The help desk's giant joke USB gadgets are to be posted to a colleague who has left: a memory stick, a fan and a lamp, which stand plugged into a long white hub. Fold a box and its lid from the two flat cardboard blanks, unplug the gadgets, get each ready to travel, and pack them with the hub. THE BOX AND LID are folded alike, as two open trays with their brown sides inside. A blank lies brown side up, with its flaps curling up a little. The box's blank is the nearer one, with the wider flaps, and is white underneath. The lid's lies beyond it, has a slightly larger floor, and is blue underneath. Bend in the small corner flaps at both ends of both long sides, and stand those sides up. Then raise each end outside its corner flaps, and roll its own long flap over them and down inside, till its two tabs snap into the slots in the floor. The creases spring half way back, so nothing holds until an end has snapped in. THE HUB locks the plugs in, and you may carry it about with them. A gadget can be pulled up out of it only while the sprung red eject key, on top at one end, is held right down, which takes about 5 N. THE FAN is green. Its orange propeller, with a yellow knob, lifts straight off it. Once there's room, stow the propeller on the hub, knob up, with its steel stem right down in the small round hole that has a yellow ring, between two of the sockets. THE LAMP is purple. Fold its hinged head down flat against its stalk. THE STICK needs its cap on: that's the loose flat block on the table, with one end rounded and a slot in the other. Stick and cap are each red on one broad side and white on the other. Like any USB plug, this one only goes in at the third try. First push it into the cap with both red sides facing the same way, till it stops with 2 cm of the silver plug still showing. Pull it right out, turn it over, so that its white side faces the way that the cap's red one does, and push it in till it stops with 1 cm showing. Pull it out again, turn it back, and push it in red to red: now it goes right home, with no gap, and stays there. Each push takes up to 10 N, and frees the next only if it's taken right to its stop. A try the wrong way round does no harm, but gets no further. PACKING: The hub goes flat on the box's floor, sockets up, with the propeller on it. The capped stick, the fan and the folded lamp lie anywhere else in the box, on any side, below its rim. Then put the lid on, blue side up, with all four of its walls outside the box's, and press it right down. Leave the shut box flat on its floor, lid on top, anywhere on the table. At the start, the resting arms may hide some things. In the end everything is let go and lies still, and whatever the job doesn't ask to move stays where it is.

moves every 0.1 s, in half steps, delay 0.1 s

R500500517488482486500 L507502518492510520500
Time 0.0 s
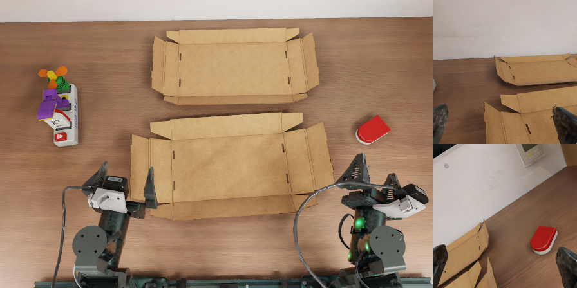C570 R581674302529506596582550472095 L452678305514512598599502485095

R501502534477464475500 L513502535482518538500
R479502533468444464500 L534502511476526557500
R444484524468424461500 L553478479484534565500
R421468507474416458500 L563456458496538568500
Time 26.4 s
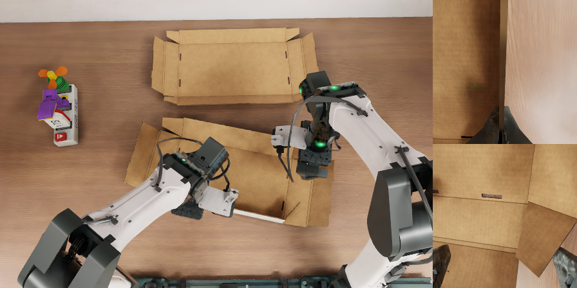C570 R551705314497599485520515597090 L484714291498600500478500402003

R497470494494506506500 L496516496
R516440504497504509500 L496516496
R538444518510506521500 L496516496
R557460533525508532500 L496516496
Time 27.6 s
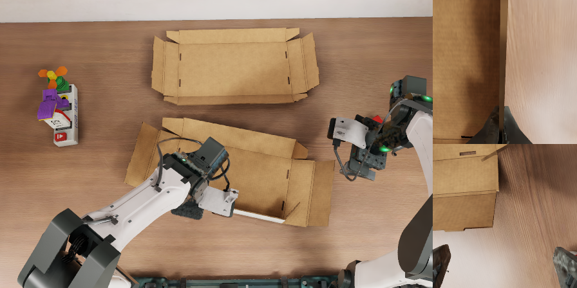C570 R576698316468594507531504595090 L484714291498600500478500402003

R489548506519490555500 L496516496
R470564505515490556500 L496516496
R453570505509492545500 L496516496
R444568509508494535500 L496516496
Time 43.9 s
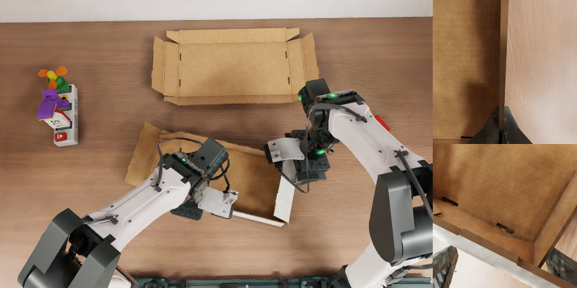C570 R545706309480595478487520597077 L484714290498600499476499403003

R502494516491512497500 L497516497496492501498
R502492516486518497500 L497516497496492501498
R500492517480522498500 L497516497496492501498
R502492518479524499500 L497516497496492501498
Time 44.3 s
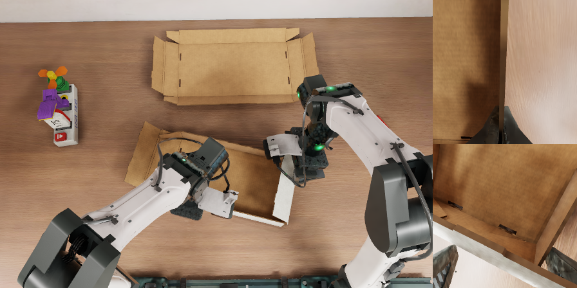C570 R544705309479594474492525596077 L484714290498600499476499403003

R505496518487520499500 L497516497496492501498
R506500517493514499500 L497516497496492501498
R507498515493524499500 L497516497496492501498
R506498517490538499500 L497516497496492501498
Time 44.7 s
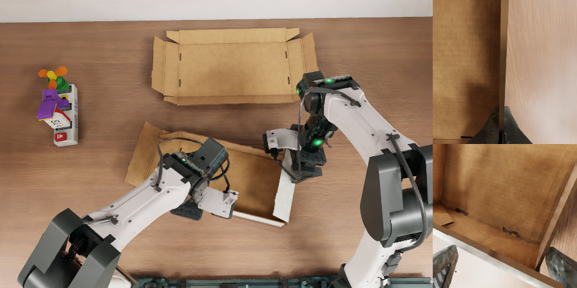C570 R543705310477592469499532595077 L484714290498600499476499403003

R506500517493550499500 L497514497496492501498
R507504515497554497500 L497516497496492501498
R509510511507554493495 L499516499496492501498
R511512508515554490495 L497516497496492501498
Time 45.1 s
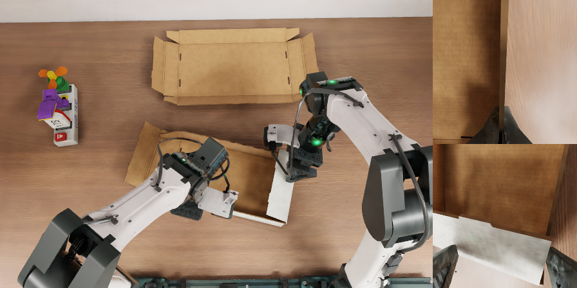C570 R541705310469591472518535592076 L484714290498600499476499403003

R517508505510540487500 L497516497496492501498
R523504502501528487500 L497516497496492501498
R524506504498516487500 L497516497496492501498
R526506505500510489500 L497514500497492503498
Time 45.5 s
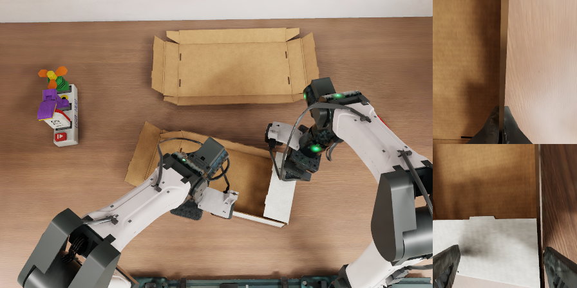C570 R540705311465592483534530589073 L484714290498600499475499403003

R526506505500506489500 L497514497497492503498
R526506505501504487500 L499514499496492501498
R526506505501504487500 L497514497497492503498
R526506505501504487500 L497514500497492503498
R526506505501504487500 L497514500497492503498
R526506505503504489500 L497514500497492503498
R526506505503504489500 L499514499496492501498
R526506505501504487500 L497514500496492501498
R526506505501504487500 L497514500497492503498
R526506505501504487500 L499514499497492503498
R526506505501504487500 L499514499497492503498
R526506505503504489500 L497514500497492503498
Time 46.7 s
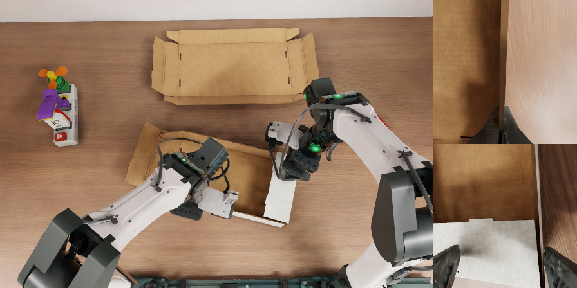C570 R540705311464592483535530589073 L484714290498600499475499403003

R526506505503504489500 L496514499497492503498
R524506504501502490500 L497514500497492503498
R524506504500502489500 L499514499497492503498
R523506505501502490500 L499514499496492501498
R523506505501502490500 L497514500497492503498
R521506504501502490500 L499514499497492503498
R521506504501502490500 L497514500497492503498
R521506504501502490500 L497514500497492503498
R521506504501502490500 L499514499497492503498
R521506504501502490500 L497514500497492503498
R520506502501500490500 L497514500496492501498
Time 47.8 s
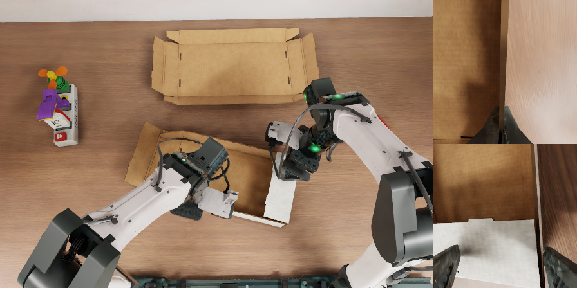C570 R540705311465592484536530589073 L484714290498600499475499403003

R517506503500500492500 L497514497497492503498
R514504503500500494500 L499514499497492503498
R511502503 L497514500497492503498
R511502503 L497514500497492503498
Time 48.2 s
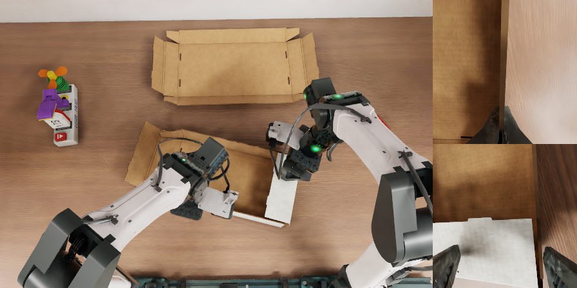C570 R541706311467593484536528589073 L484714290498600499475499403003

R516504501496516493522 L497514500497492503498
R521504501491530489522 L496514499497492503498
R523502500487542487511 L497514497497492503498
R518500501487546487500 L499514499497492503498
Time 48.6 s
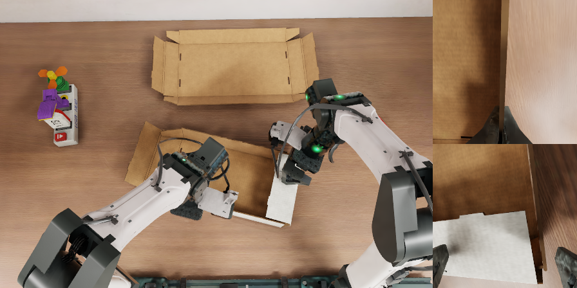C570 R544707311470594484547530583094 L484714290498600499475499403003

R518500501487550487500 L497514500497492503498
R520498502487550487500 L496514499497492503498
R514496505488552489483 L496514499497492503498
R509496506487552490483 L496516499497492503498
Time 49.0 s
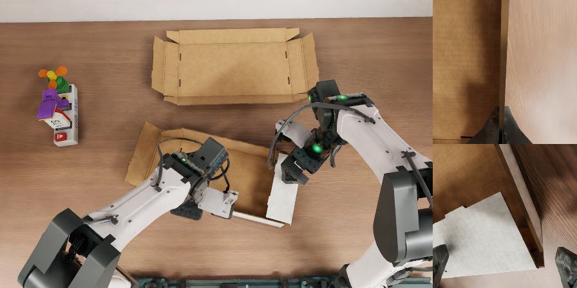C570 R546707310472594483565532569090 L484714290498600499475499403003

R504496507487554490475 L499514499497492503498
R504496507489554492483 L497514497497492503498
R504496510489554492481 L496514499497492503498
R503496508489554492488 L496514499497492503498
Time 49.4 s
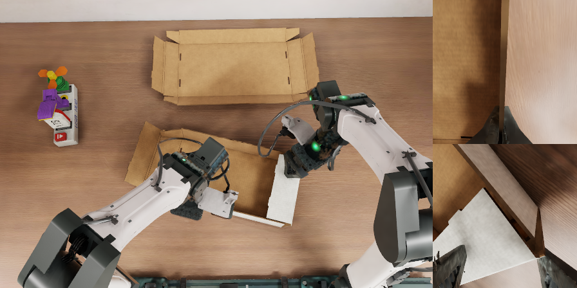C570 R546707310472594482584533544056 L484714290498600499476499403003

R503496511489556492487 L497514497497492503498
R503496511489558492492 L497514497497492503498
R504496513490558490490 L496514499496492501498
R504496513488558489493 L496514499497492503498
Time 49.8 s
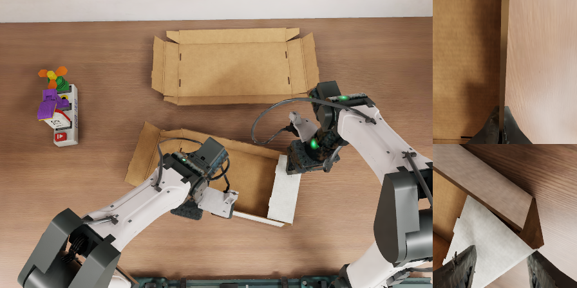C570 R546707310472594482593532521043 L484714290498600499476499403003

R504496513488558489492 L497514497497492503498
R506498514488558489495 L497514497497492503498
R507500515488558489494 L497514497496492501498
R509500514488558486495 L497514497497494503498
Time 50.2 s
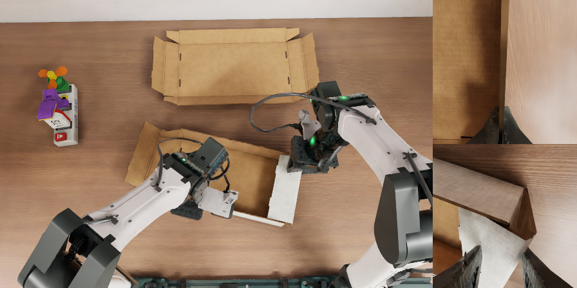C570 R546706309471594482596528492034 L484714290498600499476499403003

R510500515494542489494 L497514497497494503498
R512502514498526490495 L497514497497494503498
R512502514501514493500 L497514497497492503498
R512502514503510494500 L497514497496494501498
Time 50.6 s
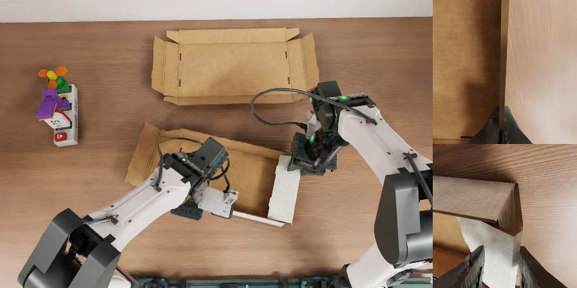C570 R546706310470594483593524473029 L484714290498600499476499403003

R512502514503506494500 L497514497496494501498
R512502514503506494500 L497514497497494503498
R512502514503504494500 L497514497497494503498
R512502514504504496500 L497514497496494501498
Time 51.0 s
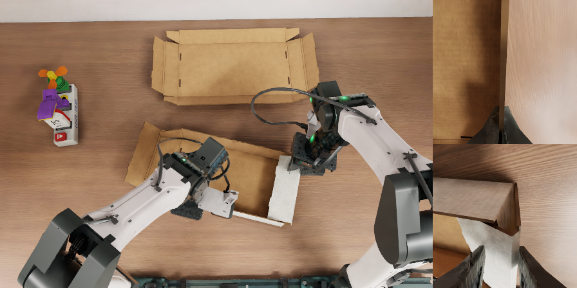C570 R546706310470594483593524471029 L484714290498600499476499403003

R512502514504504496500 L497514497497494503498
R512502514503504494500 L497514497497494503498
R512502514503504494500 L497514497496494501498
R512502514504504496500 L497514497497494503498
R512502514504504496500 L497514497497494503498
R512502514503504494500 L497516497496494501498
R512502514503504494500 L497514497496494501498
R512502514504504496500 L497514497497494503498
R512502514504504496500 L497514497497494503498
R512502514504504496500 L497514497496494501498
R512502514503504494500 L497514497497494503498
R512502514503504494500 L497514497497494503498
R512502514504504496500 L497514497496494501498
R512502514504504496500 L496514499497494503498
R512502514503504494500 L497514497497494503498
R510502513503504494500 L497514497496494501498
R512502514504504496500 L497514497496494501498
R512502514504504496500 L497514497497494503498
R512502514504504496500 L497514497497494503498
R512502514504504496500 L497514497496494501498
R510502513503504494500 L497514497497494503498
R510502513503504494500 L497514497497494503498
R507508513504502496500 L497514497496494501498
R507514513504502496500 L496514499497494503498
R507520513503502494500 L497514497497494503498
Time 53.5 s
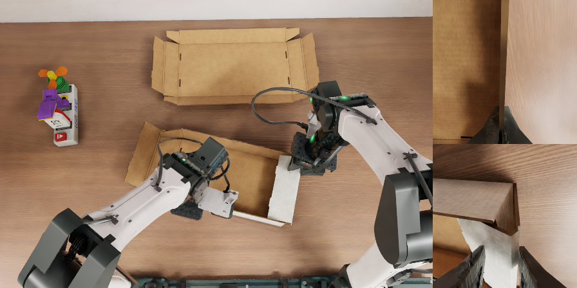C570 R546706310470594483592524470029 L484714290498600499476499403003

R504526513503502494500 L497514497496494501498
R503534511503502494495 L497514497496494501498
R503538508500500494505 L496514496497494503498
R504540501498498493504 L496514496497494503498
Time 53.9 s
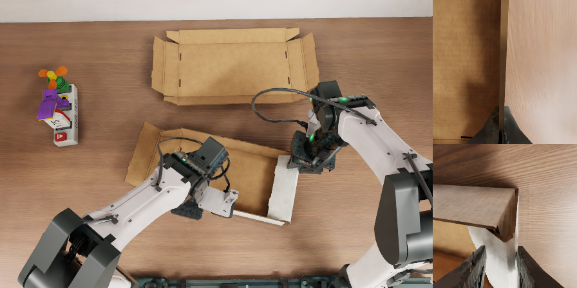C570 R545708312469594487591526469025 L484714290498600500476499403003

R504540499496496493500 L496514496497494503498
R506534494496496493500 L496514496497494503498
R506526491496496493500 L496514496497494503498
R504520490494494494500 L496516496496494501498
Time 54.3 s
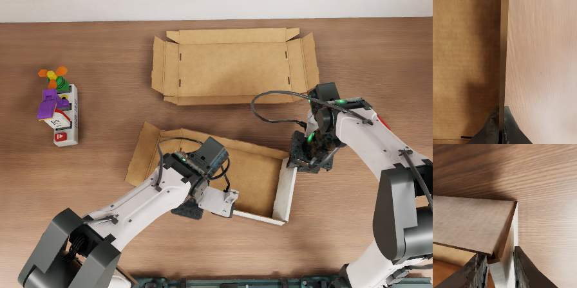C570 R545711313470595488591525468022 L484714290498600500477499403003

R504518487497492483506 L496514496497494503498
R504516484500490472500 L496514496497494503498
R507516484504488462504 L496516496496494501498
R508512483506488459500 L496514496497494503498
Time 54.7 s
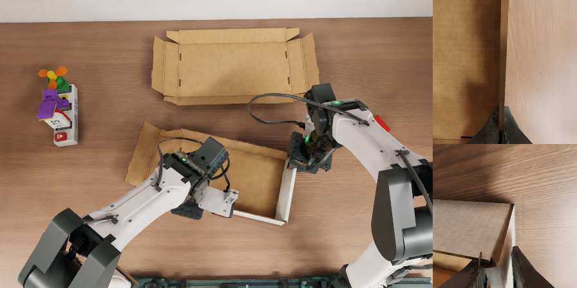C570 R545712313476597489593519470018 L484714290498600500477499403003

R510506481506488459504 L496514496497494503498
R510500484506488459500 L496514496497494503498
R511500486504492470490 L496514496497494503498
R508500489501494482488 L496516496497494503498
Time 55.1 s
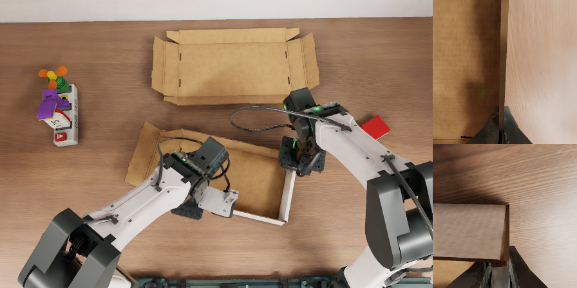C570 R545713312496600493597502475011 L484714290498600500477499403003

R505500489500496492493 L496516496497494503498
R505500489498498493493 L494514494496494504498
R504500487498498493493 L494514494496494504498
R504500487498498493493 L496514496497494503498
R505500489498498493493 L494514497497494503498
R504500487498498493493 L494514494497494503498
R504500487498498493493 L496514496497494503498
R504500487497498492493 L494514494497494503498
R504500487497498492493 L494516494497494503498
R504500490498498493493 L494514494497494503498
R504500490498498493493 L494514494496494504498
R504500490498498493493 L494514494497494503498
R504500490498498493493 L496514496497494503498
R504500490498498493493 L494514494497494503498
R504500490498498493493 L496514496497494503498
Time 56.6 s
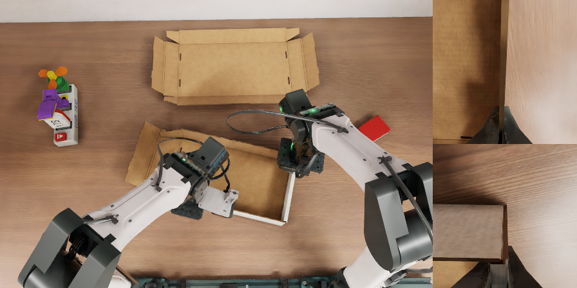C570 R546713312499600494597499476009 L484714290498600500476499403003

R504500490498498493493 L494514494497494503498
R506502491 L494516494497494503498
R504502493 L494516494497494503498
R504502493 L494514494496494504498
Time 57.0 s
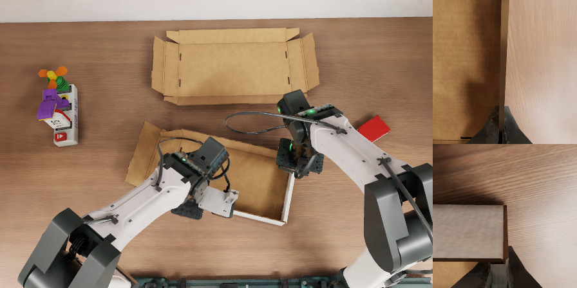C570 R546713312501600494597498476009 L484714290498600500476499403003

R504502493 L494514494496494504498
R504502493 L494514497497494503498
R504502493 L496514496497494503498
R504502493 L494514494497494503498
R504502493 L493514496497494503498
R504502493 L494514497497494503498
R504502493 L494516494497494503498
R504502493 L494514494497494503498
R504502493 L493514496496494504498
R503502494 L493514496497494503523
R501502499 L496514496497494503523
R500502506499496499493 L494474497497494503515
R497502509 L494430500499494501500
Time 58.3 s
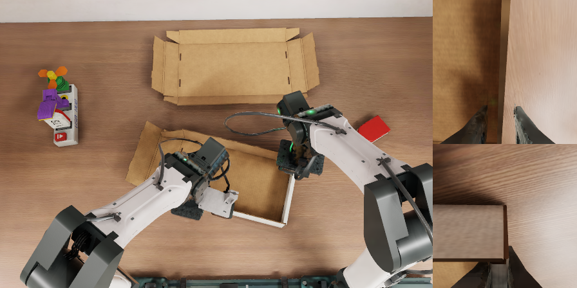C570 R546713310502600493597497475009 L483715289497600497476497403024

R497502509 L495414511504472496500
R499502513 L496414527514450491500
R497502514 L478434529513424490493
R497502514 L465446527511406491493
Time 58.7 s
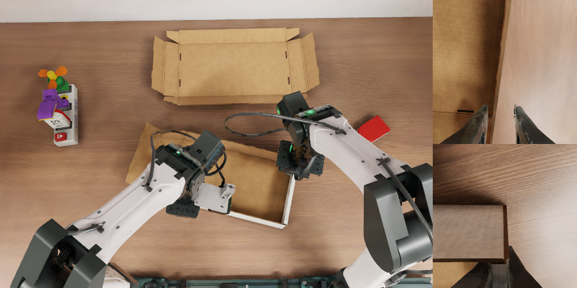C570 R546713310502600492597496475009 L480705289495600495489495401023

R497502514 L458458526511398491492
R497502514 L461464526513394490495
R497502514 L461468523511392488494
R497504511 L456474516507392490495
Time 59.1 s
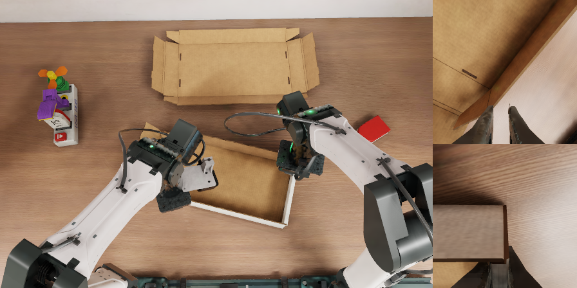C570 R546712310503600492597496476009 L472700293500600500544500410013

R496504507 L455480512506392491495
R496504504 L453482508504390493500
R496504504 L452484506504390493493
R497504503 L451486505504390493495
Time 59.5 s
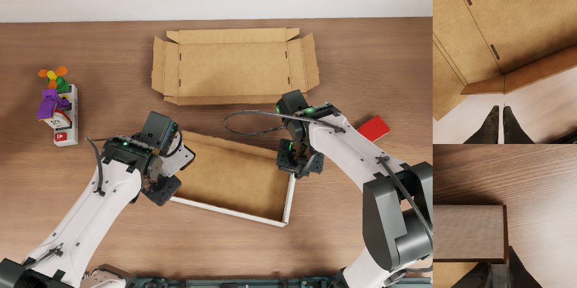C570 R546712311503600493597495477009 L465697296502600503583500445000

R497504503 L466490501503422494500
R497504503 L483494497501452496500
R497504503 L494498494500476497500
R497504503 L496498493501486499500
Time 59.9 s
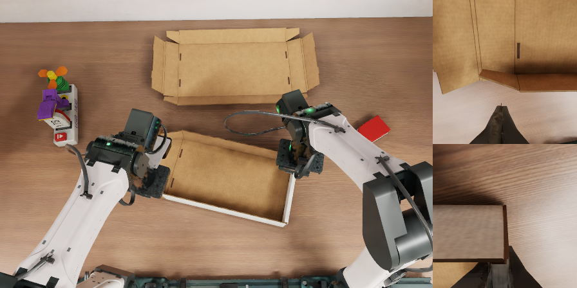C570 R546713311503600492597495477009 L461696297503600505596499472000

R497504503 L496498493500490500500
R497502503 L494498494500492500500
R497502503 L496498496501494499500
L497498497
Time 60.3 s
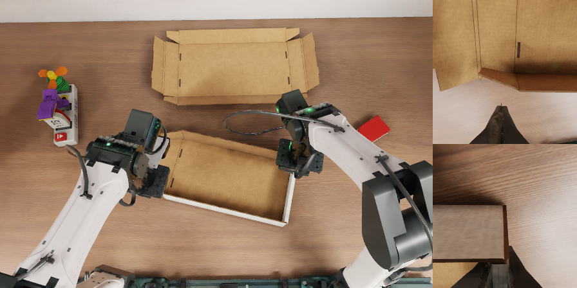C570 R546713311503600492597495477009 L461696297503600505597498474000

L496498496
L494498494
L494498494
L496498496
L496498496
L496498496
L496498496
L496498496
L496498496
L497498497
hold
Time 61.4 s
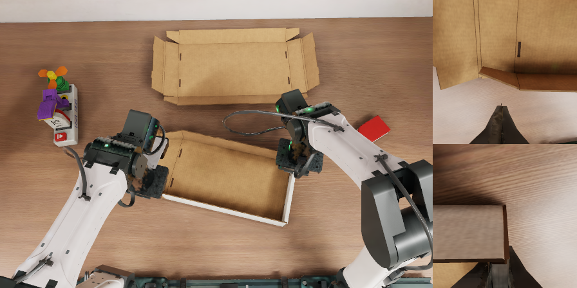C570 R546713311503600492597495477009 L461696297503600505597498475000

hold
hold
L477518492490500504500
L454536484480504506500
L460556487483506506500
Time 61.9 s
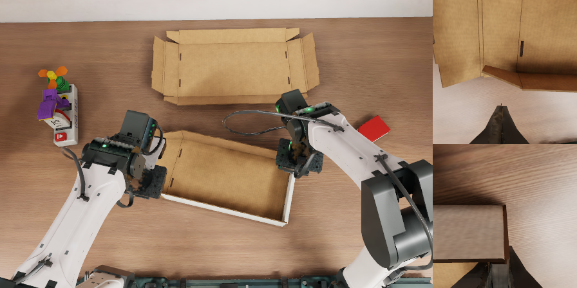C570 R546713311503600492597495477009 L459697296503600504598498478000

L477570492487510504500
L493572499494510503500
L496570501496508501500
L497548500496506501500
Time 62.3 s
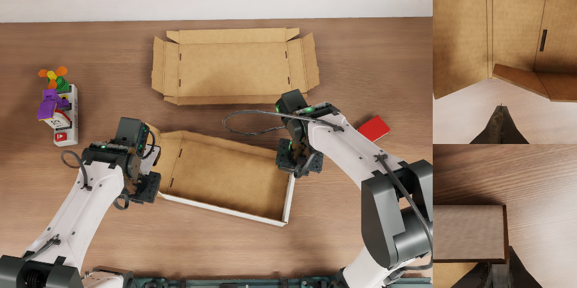C570 R546713311503600492597495477009 L455708294502600498597498477000

L497526500496506501500
L507510521
L518508542
L532504556
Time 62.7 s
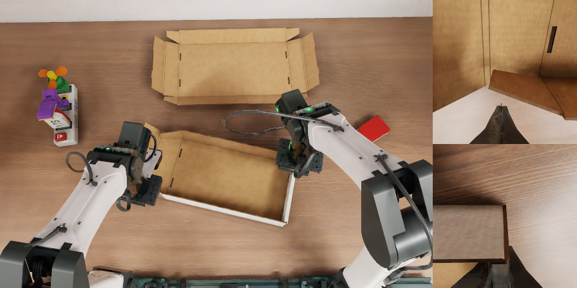C570 R546713311503600492597495477009 L455712294501600493597498477000

L544494570506504500500
L553492563508502500500
L559494554506500500500
L545494540
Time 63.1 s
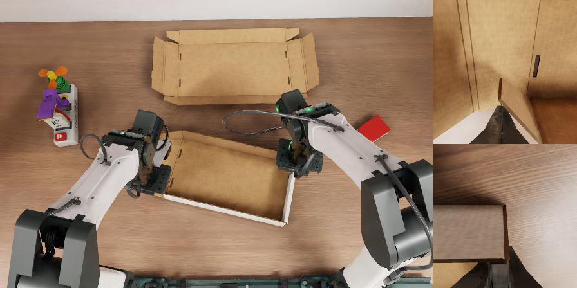C570 R546713311503600492597495477009 L460712300501600494597498475000

L529494531
L512450522
L506408523
L511414561510504498500
